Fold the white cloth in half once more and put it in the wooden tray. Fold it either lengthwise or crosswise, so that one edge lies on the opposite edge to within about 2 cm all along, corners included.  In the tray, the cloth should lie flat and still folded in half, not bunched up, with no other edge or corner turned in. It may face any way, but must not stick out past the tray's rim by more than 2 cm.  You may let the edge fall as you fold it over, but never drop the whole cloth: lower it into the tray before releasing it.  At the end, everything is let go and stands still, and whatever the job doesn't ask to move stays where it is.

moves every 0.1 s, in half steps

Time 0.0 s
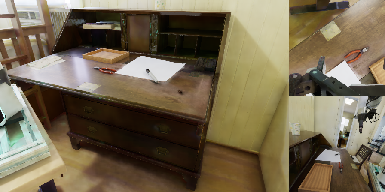C528 R455485421473596499446486583085e373418360

R477518509499508498495
R456534519498514496495
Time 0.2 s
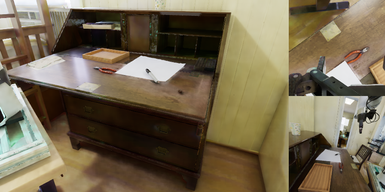C528 R455485421473596498447486583081e372418360

R434550529497522495500
R439542525499520494500
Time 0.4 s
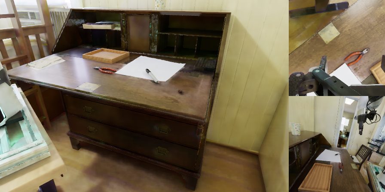C528 R451489423473596498450488586079e371418359

R432544524500522491495
R430546525502524490500
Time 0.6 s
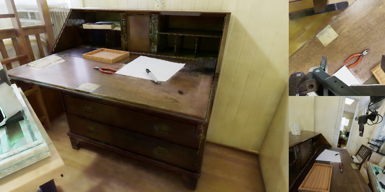C528 R447492425474596498453489588077e368419358

R423554528502526490500
R437544521503522492500
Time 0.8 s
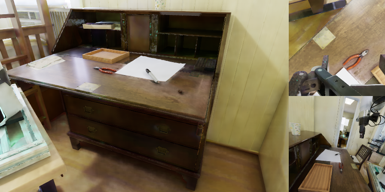C528 R442496428475597498458491590074e364420356

R434546520503522492495
R432548524502524490495
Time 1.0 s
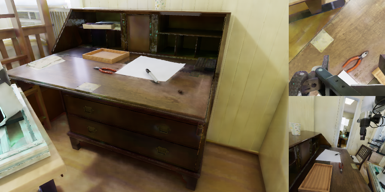C528 R438499429476597499462491592071e361421354

R424554527502528490500
R437542521500522491500
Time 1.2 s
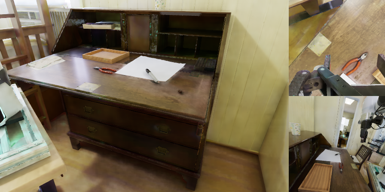C528 R433503431478598500467493594069e358423353

R435544522500522491496
R433546523502524490500
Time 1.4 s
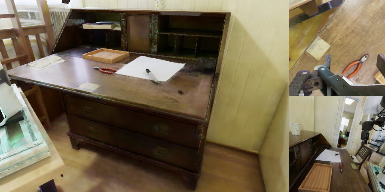C528 R429506433479598500471494595067e356424352

R425552529502528490500
R440544522503522492500
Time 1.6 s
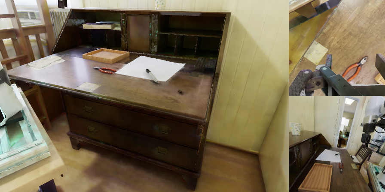C528 R424509435481598500476495597065e353425351

R437544521503522492495
R436546524503524492495
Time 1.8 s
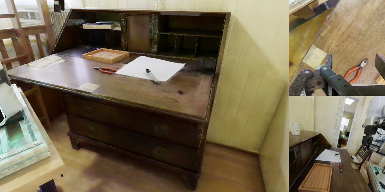C528 R420513436482598501480496598062e351427349

R427552528500528491500
R441542521500522491500
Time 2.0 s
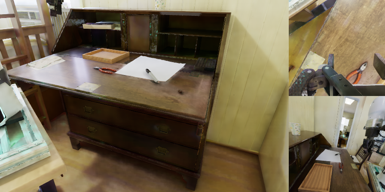C528 R415516439483599501486497599060e349428348

R441544520500522491495
R438546523503524492495
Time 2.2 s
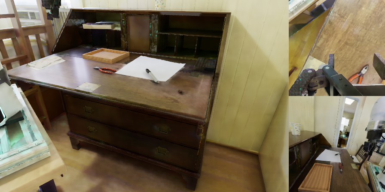C528 R411519440485599501490498599057e347429347

R429554527503526492500
R443544521503522492500
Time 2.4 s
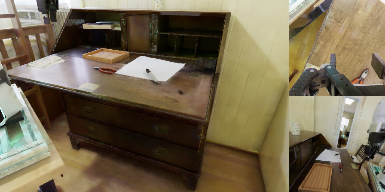C528 R406523442486599501495498600055e346430346

R443544521500522491495
R440546522501524493495
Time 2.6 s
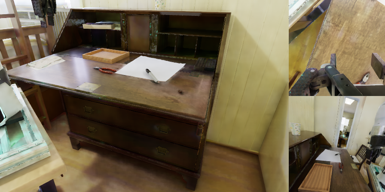C528 R402526444488599501500499600052e345431346

R432552528501526493500
R444542522501522493500
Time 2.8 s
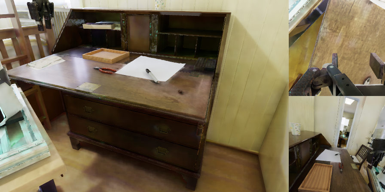C528 R397530446490599501505499600050e345431345

R444544522501522493496e482514495
R441546524501524493500e485510501
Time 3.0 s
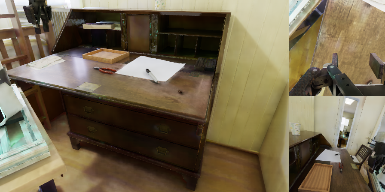C528 R393533447491600501510500599047e344432345

R432554528501526493500
R446544521499522494500
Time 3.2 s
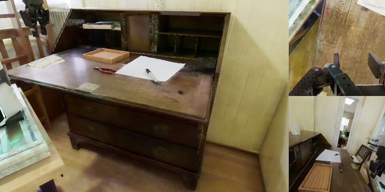C528 R388537449493600501516500599045e342432346

R442546523499522494495
R438550528500524496495
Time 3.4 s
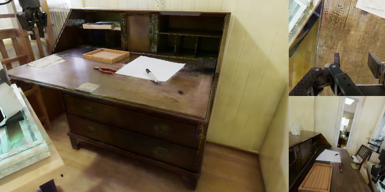C528 R385539451496600501520500598042e342432346

R429556532500526496500
R440546527499520498500
